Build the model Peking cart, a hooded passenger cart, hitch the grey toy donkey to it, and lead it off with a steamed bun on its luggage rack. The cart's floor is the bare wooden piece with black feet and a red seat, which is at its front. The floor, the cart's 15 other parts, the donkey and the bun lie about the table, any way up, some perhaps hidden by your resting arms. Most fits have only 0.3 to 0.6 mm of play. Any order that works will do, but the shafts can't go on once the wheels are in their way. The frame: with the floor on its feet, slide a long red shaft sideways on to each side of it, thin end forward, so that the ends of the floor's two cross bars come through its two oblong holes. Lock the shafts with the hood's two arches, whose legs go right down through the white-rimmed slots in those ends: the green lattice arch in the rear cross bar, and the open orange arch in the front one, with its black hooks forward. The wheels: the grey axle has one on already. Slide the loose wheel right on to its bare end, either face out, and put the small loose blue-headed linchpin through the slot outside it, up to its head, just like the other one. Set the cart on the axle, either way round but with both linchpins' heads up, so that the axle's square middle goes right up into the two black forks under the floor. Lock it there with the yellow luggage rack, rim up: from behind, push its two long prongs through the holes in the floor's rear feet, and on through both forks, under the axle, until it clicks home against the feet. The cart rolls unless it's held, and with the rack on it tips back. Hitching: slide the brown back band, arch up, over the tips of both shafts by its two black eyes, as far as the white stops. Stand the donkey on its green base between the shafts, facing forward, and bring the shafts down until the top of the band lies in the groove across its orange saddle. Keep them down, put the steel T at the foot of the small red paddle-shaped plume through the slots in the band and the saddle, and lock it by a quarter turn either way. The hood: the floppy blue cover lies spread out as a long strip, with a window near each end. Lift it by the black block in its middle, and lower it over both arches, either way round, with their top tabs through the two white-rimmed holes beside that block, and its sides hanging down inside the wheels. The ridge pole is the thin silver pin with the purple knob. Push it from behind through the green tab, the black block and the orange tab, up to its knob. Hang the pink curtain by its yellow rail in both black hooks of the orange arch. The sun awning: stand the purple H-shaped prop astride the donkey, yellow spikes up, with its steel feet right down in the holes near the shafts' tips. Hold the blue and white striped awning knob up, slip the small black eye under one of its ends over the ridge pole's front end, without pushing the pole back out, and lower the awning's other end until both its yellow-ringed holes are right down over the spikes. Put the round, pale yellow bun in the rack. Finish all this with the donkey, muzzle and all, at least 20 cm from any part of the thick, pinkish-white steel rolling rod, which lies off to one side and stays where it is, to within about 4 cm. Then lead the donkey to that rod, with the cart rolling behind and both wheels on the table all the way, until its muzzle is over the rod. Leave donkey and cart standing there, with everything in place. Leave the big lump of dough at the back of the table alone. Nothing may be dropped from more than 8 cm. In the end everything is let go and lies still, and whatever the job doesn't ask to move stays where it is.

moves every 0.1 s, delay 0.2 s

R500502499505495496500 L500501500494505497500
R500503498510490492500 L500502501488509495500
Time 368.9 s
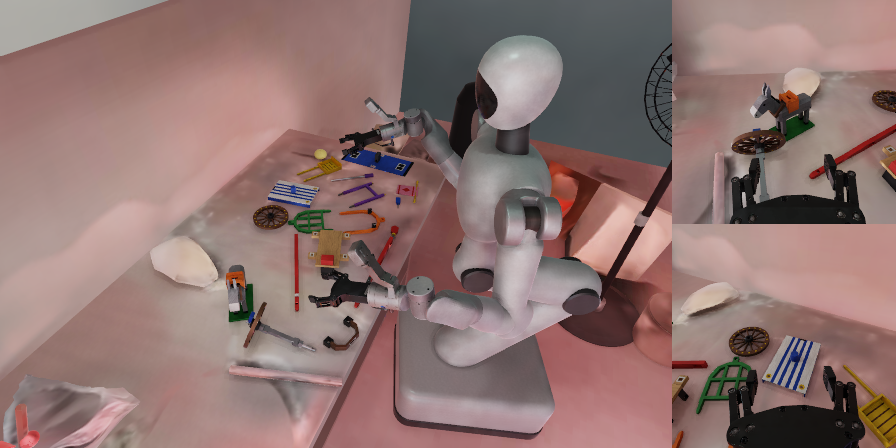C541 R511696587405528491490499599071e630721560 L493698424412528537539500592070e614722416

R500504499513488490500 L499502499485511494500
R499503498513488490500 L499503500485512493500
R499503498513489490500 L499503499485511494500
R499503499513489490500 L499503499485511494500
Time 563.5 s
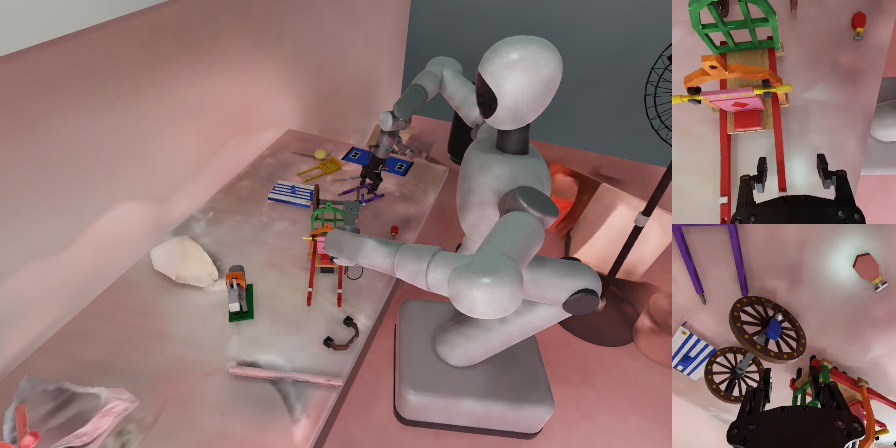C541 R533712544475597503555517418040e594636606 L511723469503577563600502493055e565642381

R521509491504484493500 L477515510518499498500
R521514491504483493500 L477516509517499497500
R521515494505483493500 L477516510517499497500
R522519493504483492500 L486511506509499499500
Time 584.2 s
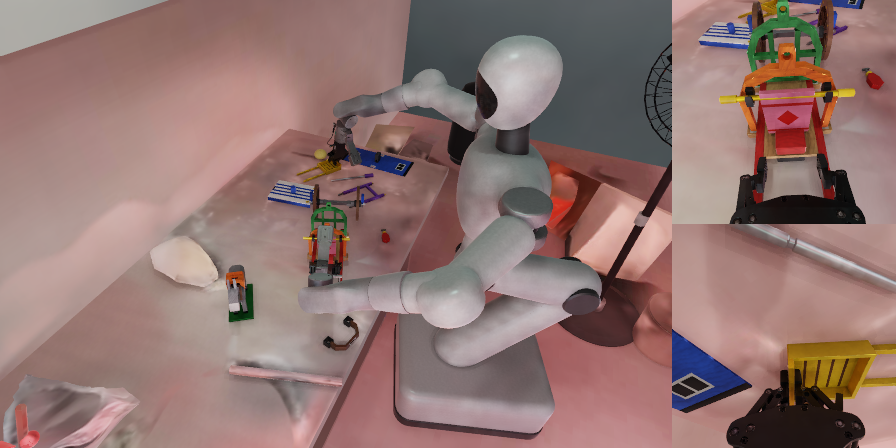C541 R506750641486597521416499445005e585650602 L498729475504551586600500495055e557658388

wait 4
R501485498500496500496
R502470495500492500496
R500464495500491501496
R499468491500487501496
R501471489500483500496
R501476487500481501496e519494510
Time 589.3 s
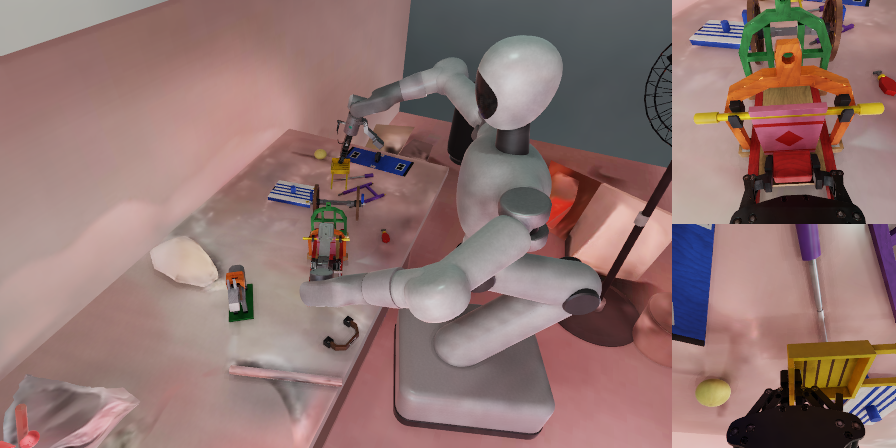C541 R511738624474597501494499400005e601643610 L499736486504550586600500495040e553662394

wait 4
L500477500
L500454501
L498438505
L498436509
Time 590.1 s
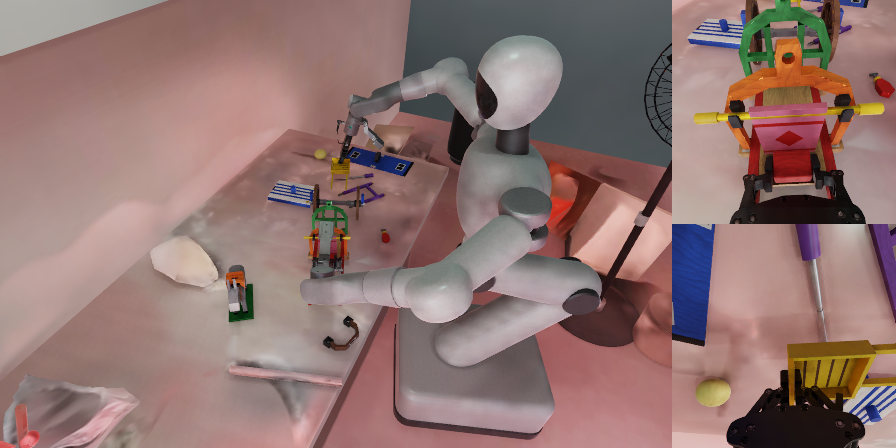C541 R511738624474597501494499400005e601643610 L499730485505552586600498495040e554658392

L502444523e504487495
L504451536501501502490e498492503
L508465540502502501490
L508476538
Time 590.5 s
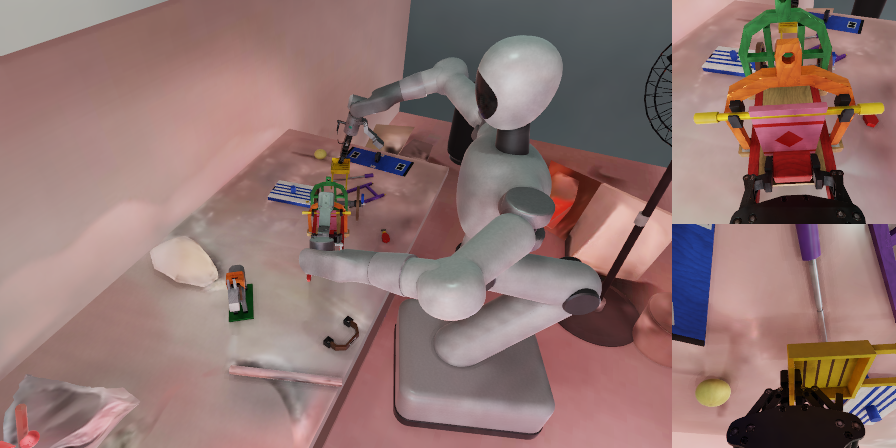C541 R511738624474597501494499400005e601643610 L500709493504552585600499496040e556651390

L508482536501502501490
L505486523
L504490525
L503494531
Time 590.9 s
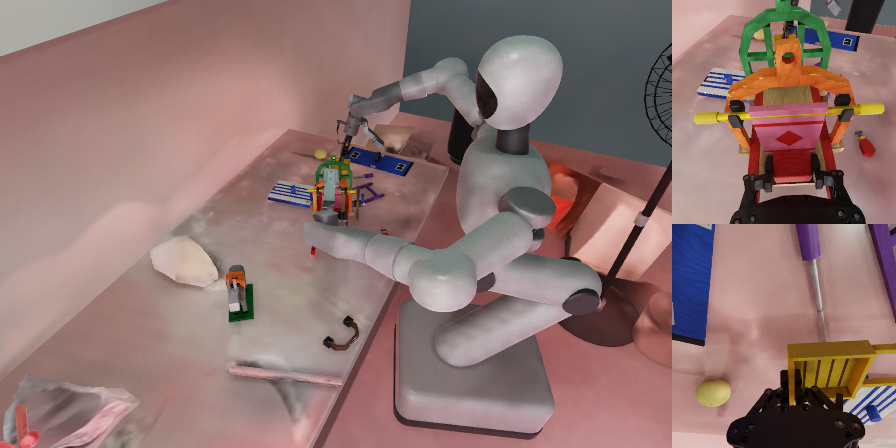C541 R511738624474597501494499400005e601643610 L504703505506551586600500493040e553650394

L507492540e489508518
L505494525e493508511
L503499525
L500505531
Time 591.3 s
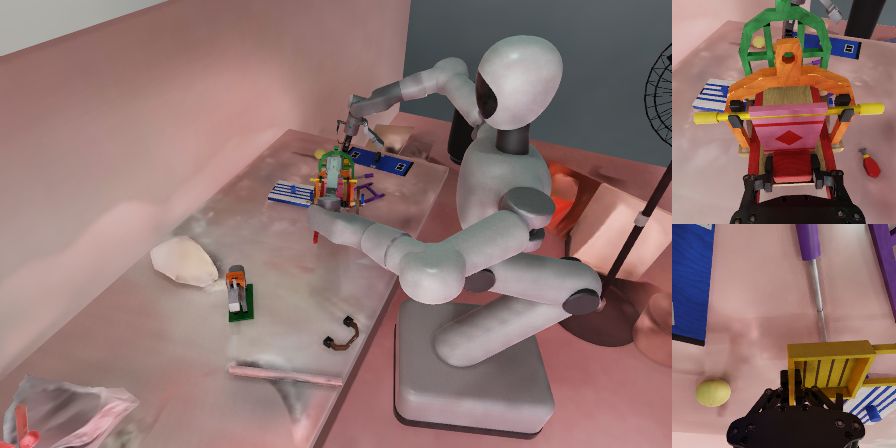C541 R511738624474597501494499400005e601643610 L505701517506551586600500493040e549651400

L502506536
L500503524
L499505518
L498506517
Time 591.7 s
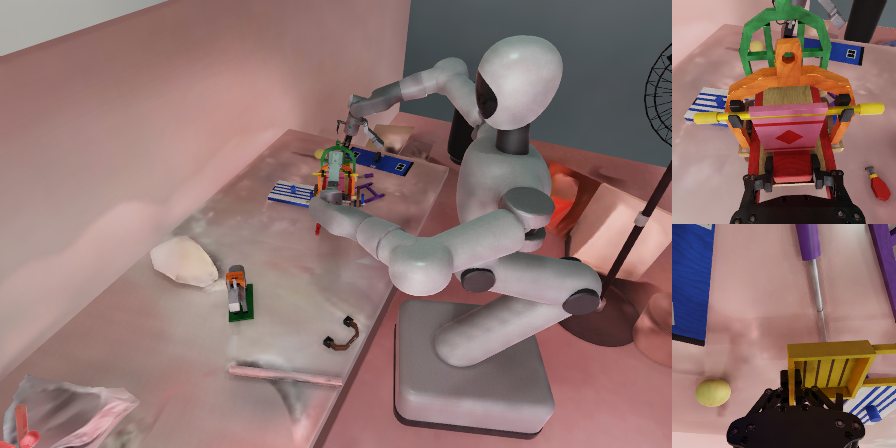C541 R511738624474597501494499400005e601643610 L506705527506551586600500493040e546653407

L500506517e496512512
L499504513e497511509
L499503511
L499502509
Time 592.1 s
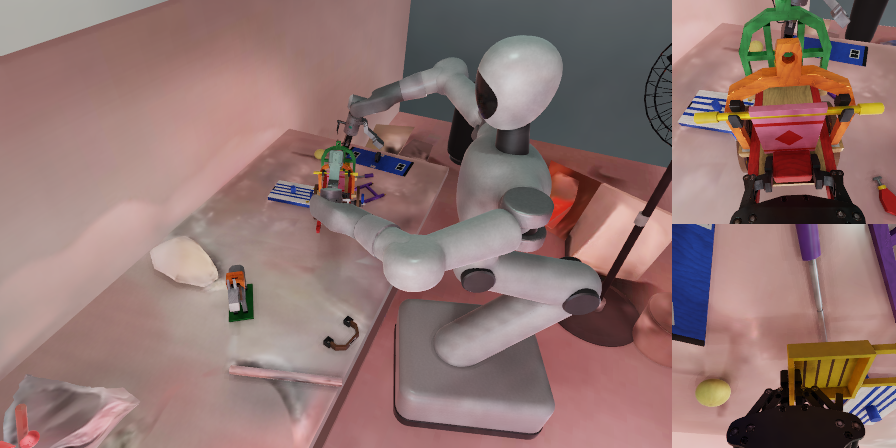C541 R511738624474597501494499400005e601643610 L506708533506551586600500493040e544656411

L499501508
L498500508
L498500508
L499500507
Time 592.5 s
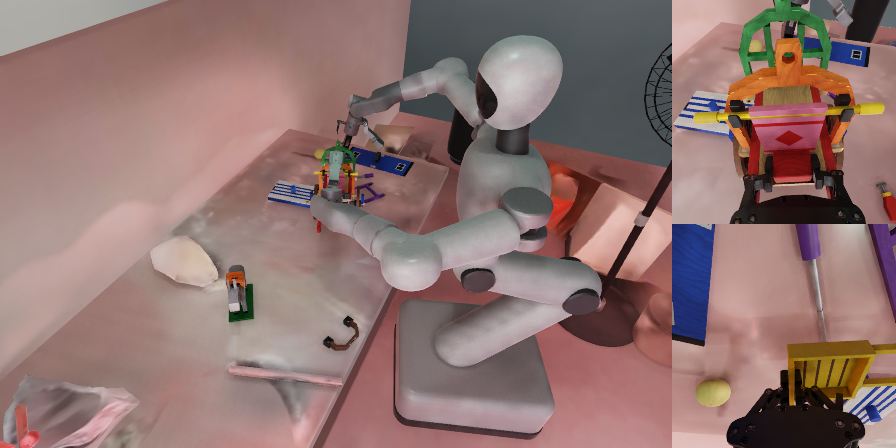C541 R511738624474597501494499400005e601643610 L506710536506551586600500493040e544658414

L499500506
L498498504
L498497502
L498497501
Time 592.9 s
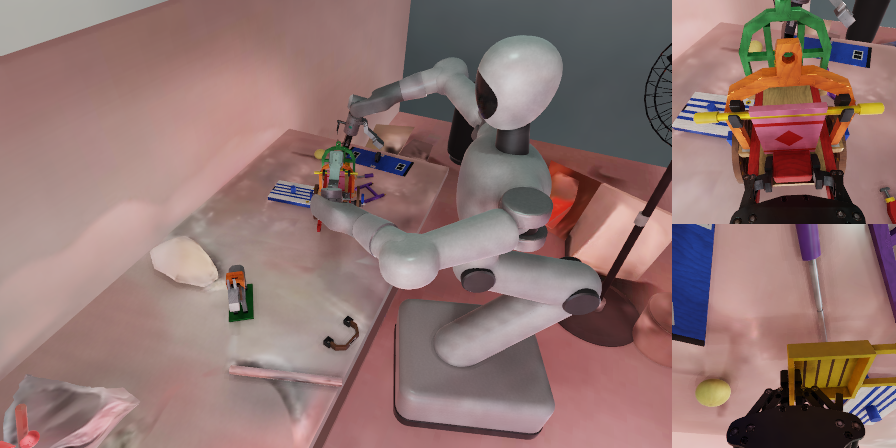C541 R511738624474597501494499400005e601643610 L506711537506551586600500493040e543659415

L499497502
L499497502
L499497502
L499497502
L499497501
L498497501
L499498501
L499498501
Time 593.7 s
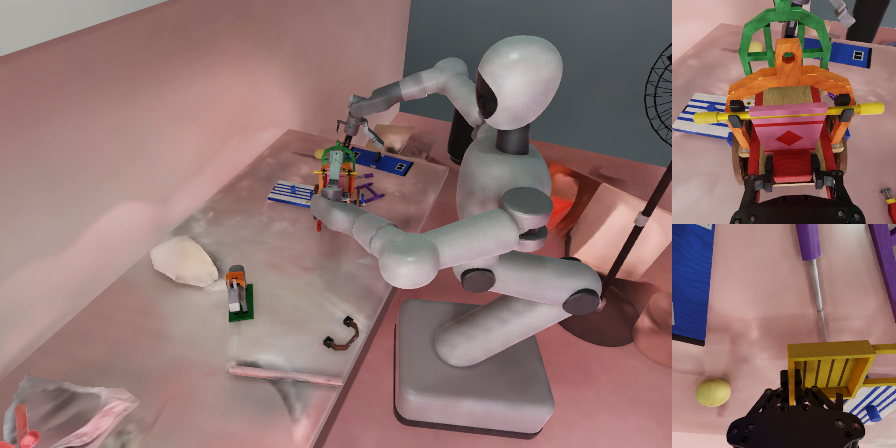C541 R511738624474597501494499400005e601643610 L506711538506551586600500493040e543659416

L500498501
L500498501
L500498501
L500498501
L500498501
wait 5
L500504500
L500509500
L499513499
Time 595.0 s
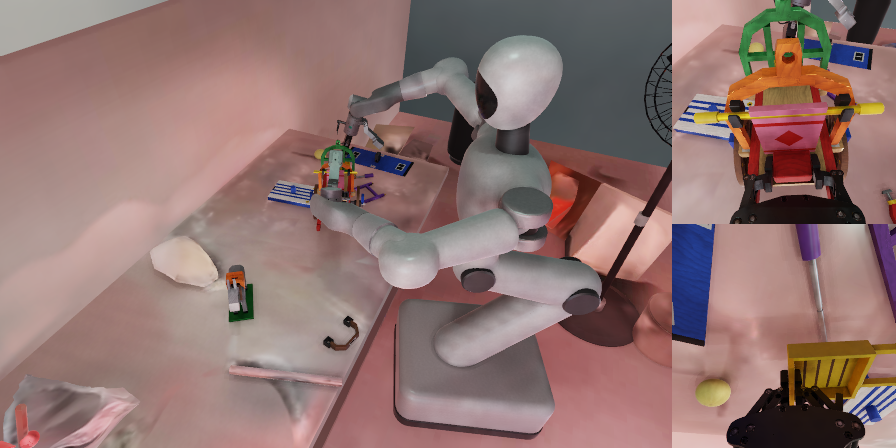C541 R511738624474597501494499400005e601643610 L506711538506550586600500493040e543659416

L499514499
L499512499
L500511499
L499509498
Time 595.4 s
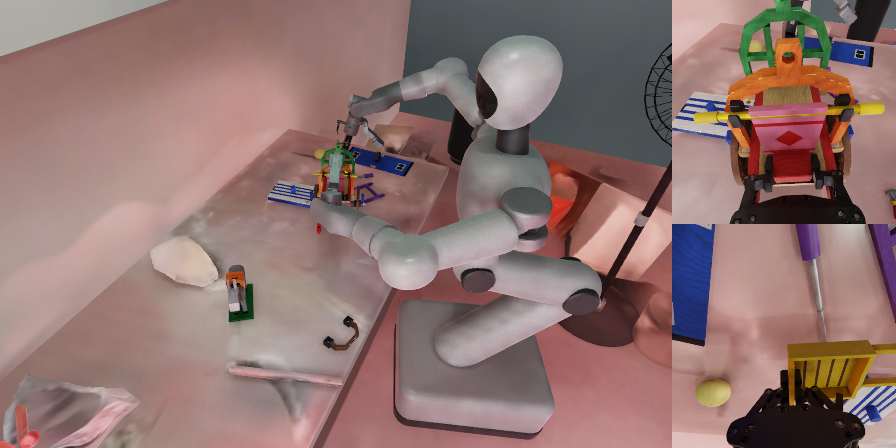C541 R511738624474597501494499400005e601643610 L506715538506550586600500493040e543661416

L500508498
L499507499
L500506499
L500506499
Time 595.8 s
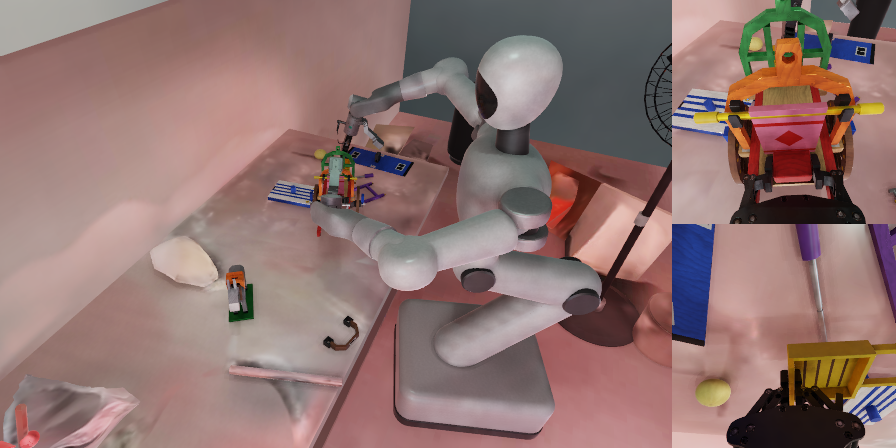C541 R511738624474597501494499400005e601643610 L506717538506550586600500493040e543662417

L500506499
L499506499
L499506498
L499508498
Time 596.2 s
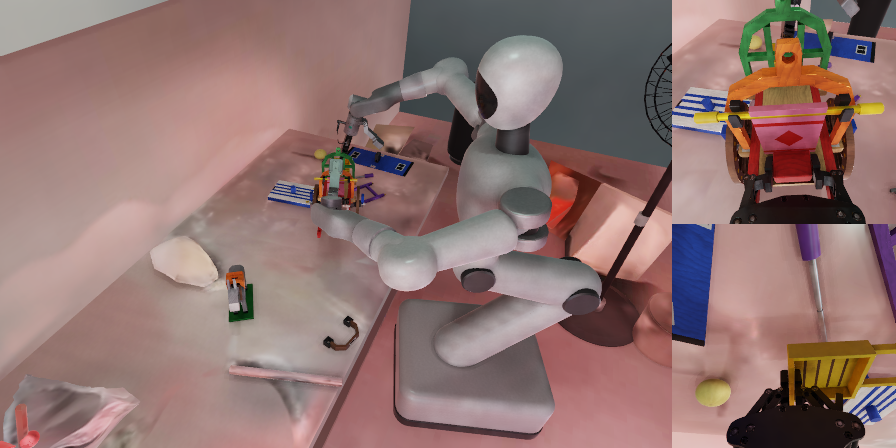C541 R511738624474597501494499400005e601643610 L506718538506550586600500493040e543663417

L500511499
L500511499
L500510499
L499509498
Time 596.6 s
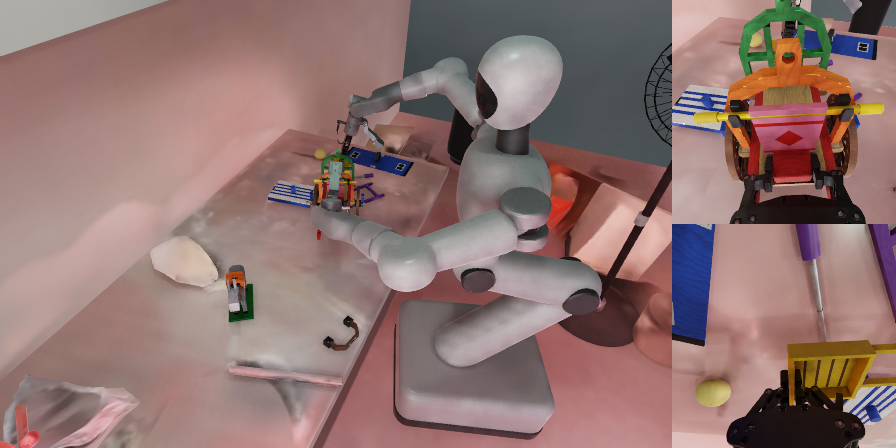C541 R511738624474597501494499400005e601643610 L506721538506550586600500493040e544664418

L500509498
L500509499
L500509499
L500506499
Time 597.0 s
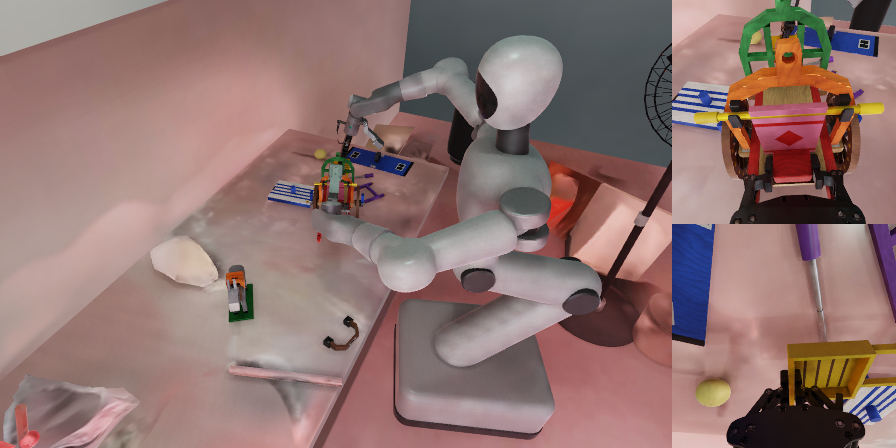C541 R511738624474597501494499400005e601643610 L506724538506550586600500493040e544665418

L500504498
L500502499
L500502499
L499502499
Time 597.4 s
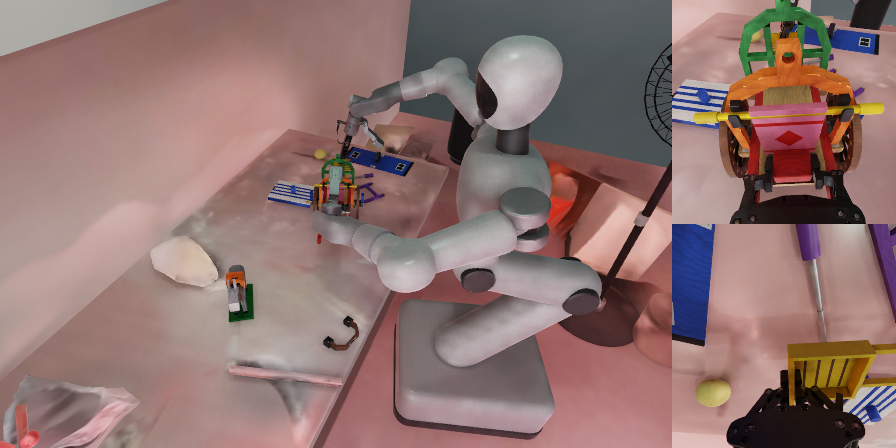C541 R511738624474597501494499400005e601643610 L506725538506550586600500493040e544666419

L500502499
L500502499
L500502498
L500502498
L500502499
L500502499
L500502498
L500502498
L500504499
L500505499
L500505498
L500503498
L500503498
L500503498
L500503498
L500503498
L500503498
L500503498
L500502498
L500502499
L500502499
L500502499
L500502499
L500502499
L500502499
L500502499
L500502499
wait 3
R499497501501500499496
R499494501502500499496
R497494498
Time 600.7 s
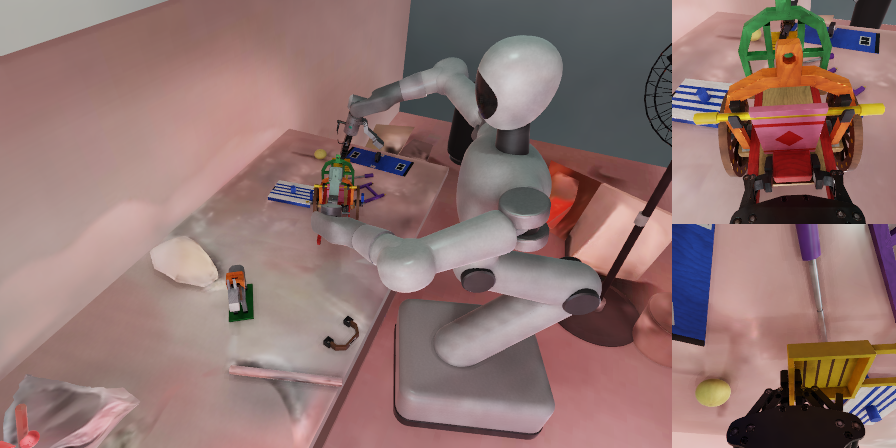C541 R511738624475597501494500400005e600642610 L506725538506550586600500493040e544666419

R498497493
R499499492
R499499493
R498498495
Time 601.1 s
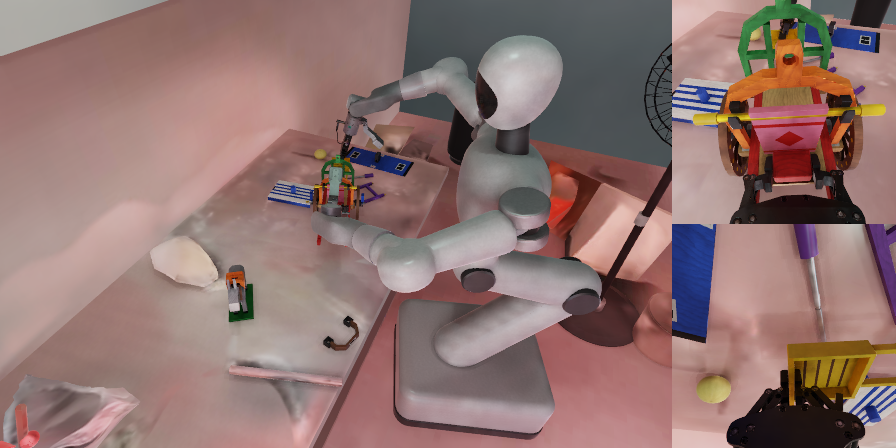C541 R511737623475597503493501400005e600642610 L506725538506550586600500493040e544666419

R498498496
R499499496
R499499495
R499498496
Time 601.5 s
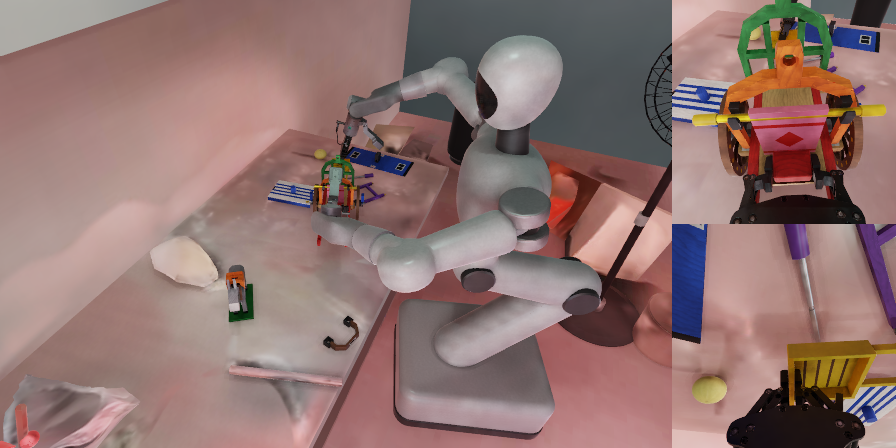C541 R511737621475597503493501400005e600642610 L506726538506550586600500493040e544666419

R498498496
R498499492
R498499488
R498499484
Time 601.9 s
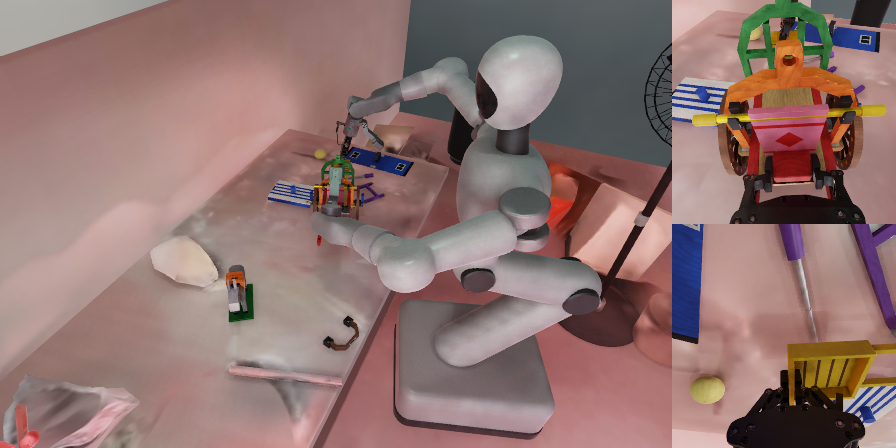C541 R511737621475597504493502400005e601642610 L506726538506550586600500493040e544666419

R497499481
R497500477497498501496 L500499502
R497500474497498501496 L500500503
R496500470496498500496 L500500503
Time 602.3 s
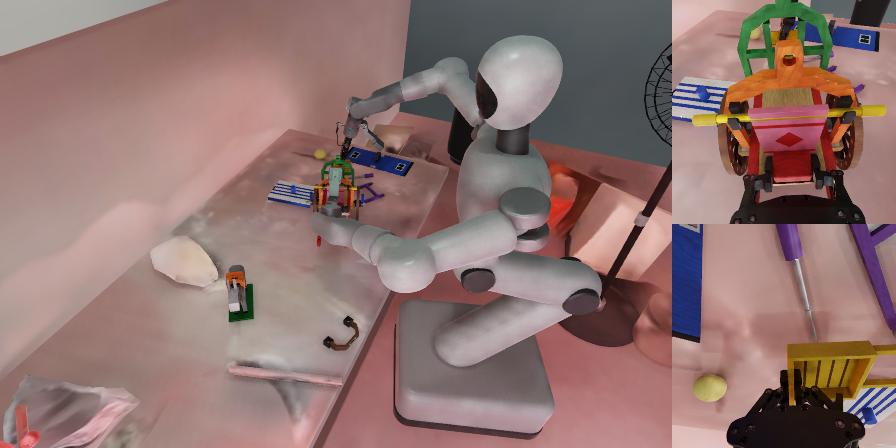C541 R511736620475597507492505400005e601642610 L506726537506551586600500493040e544666418

R496500466495497500495 L500500503
R495500462494496500495 L501500503
R494500459493496500495 L501500504
R494500457493496501495 L501500505
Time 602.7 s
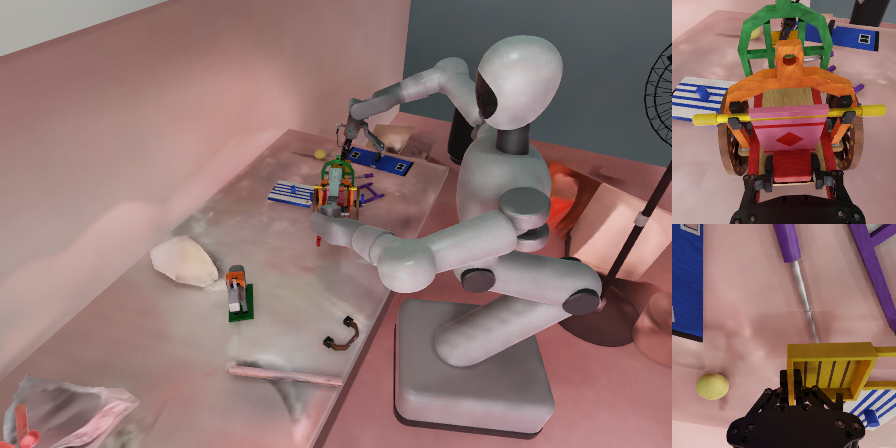C541 R511736620475596510490508401006e601642610 L506725537506551586600500493040e544666417

R494500455493496501495 L501501507
R495500460494497500496 L503503514e498503510
R498500478 L504503519e497504514
R499500484 L503502511
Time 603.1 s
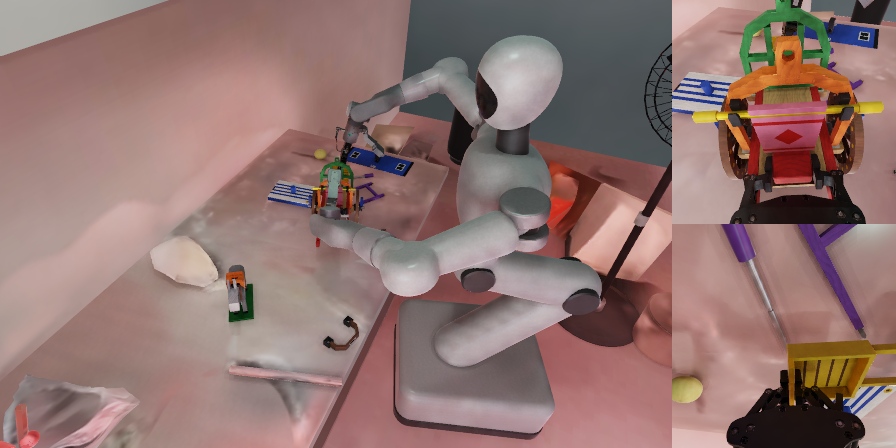C541 R509737608475597504493502400005e600642610 L505725535506551586600500493040e544665416

R499500486
R499500487
R499500486
R499500482
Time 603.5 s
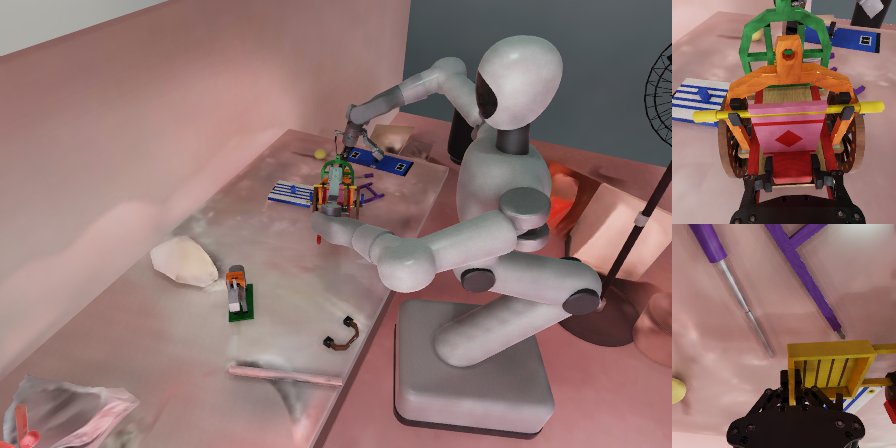C541 R509737604475597504493502400005e599641609 L506725538506550586600500493040e544666418

R498500479 L502501501
R498500478497498500496 L502501502
R499500478497498500496 L502500503
R499500480498498500496 L502500503
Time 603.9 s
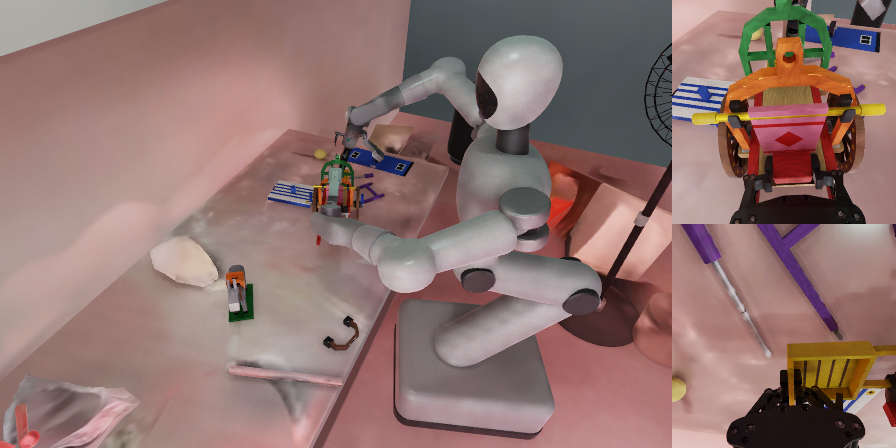C541 R509737601475597505492503400005e598641609 L505725537506550586600500493040e544666418

R500500489 L502500502
R500500491 L502500502
R500501491 L502500502
R500501490 L502500502
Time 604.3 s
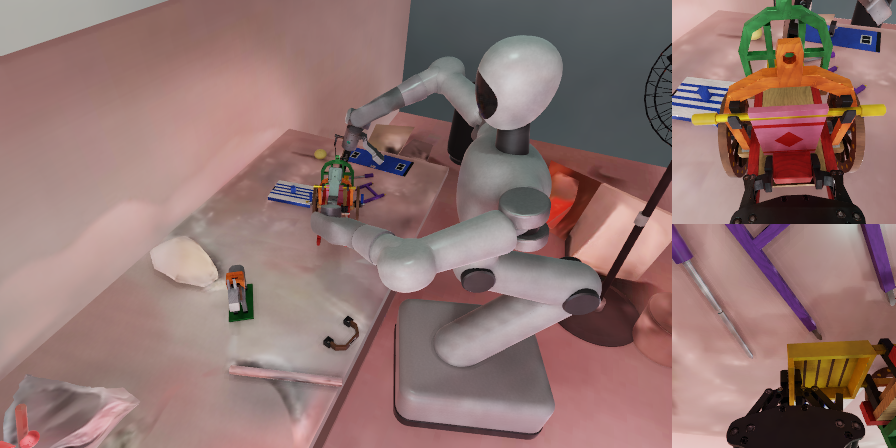C541 R509737596475597504493502400005e597641609 L506725537506550586600500493040e544666418

R500501491 L502500502
R500500496 L502500502
R501500497 L502500502
R501501498 L502500502
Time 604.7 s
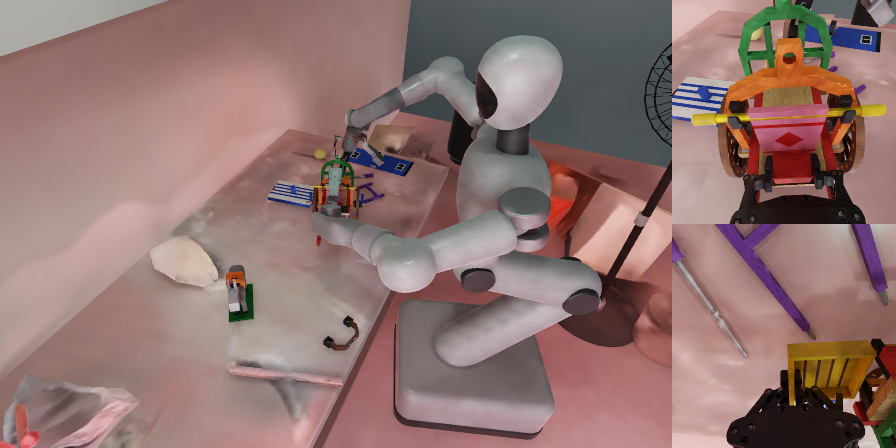C541 R508737594474597503493501400005e597641608 L506725537506550586600500493040e544666418

R501501498 L502500501
R501501498
R501501498
R501501498
R501501498
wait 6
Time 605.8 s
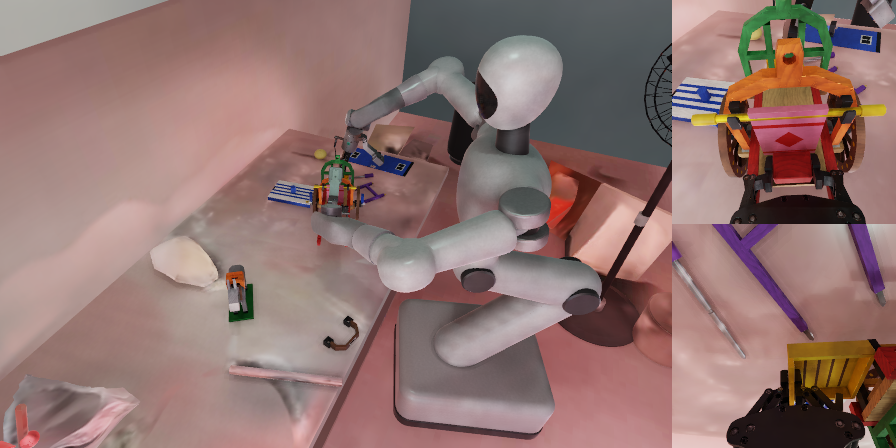C541 R508737594475597503494501400005e597641608 L506725538506550586600500493040e544666419

R500500498
R500500496
R500500497
hold
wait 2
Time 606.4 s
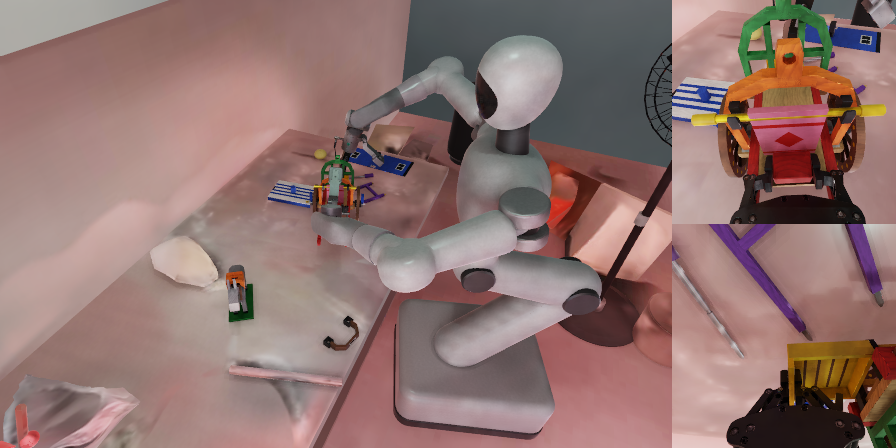C541 R508737593475597503494502400005e596641608 L506725538506550586600500493040e544666419

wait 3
L500500501500501500514
L500500501500501500509
L500500501500500500508
L497500499
L497500499
L497500499
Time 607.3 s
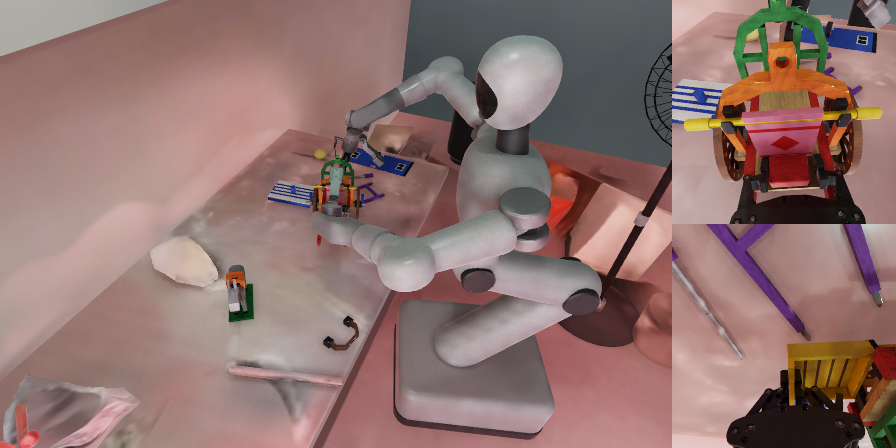C541 R508737593475597503494501400005e596641608 L507725538507550586600500492048e544666419

L497498498
L497497496
L497494494
L496491493
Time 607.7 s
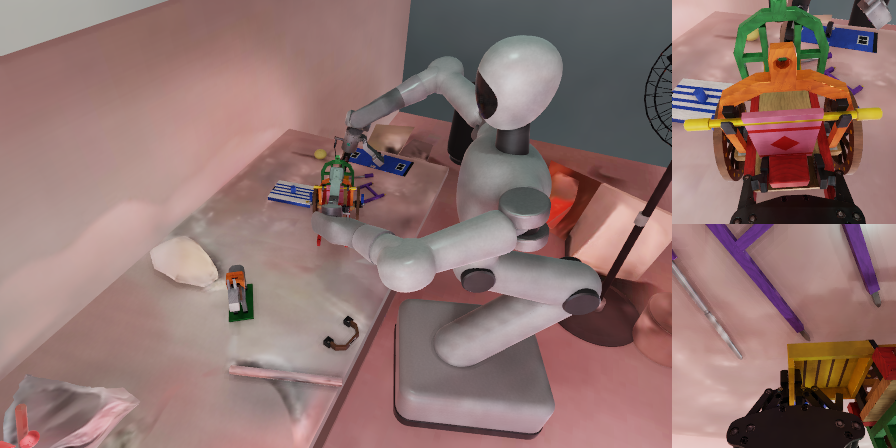C541 R508737592475597502494501400005e596641608 L507725537507550586600500492048e544666418

R500500503 L495486492
R499500502 L495483491
R499500502 L495480490
R499500502 L494478489
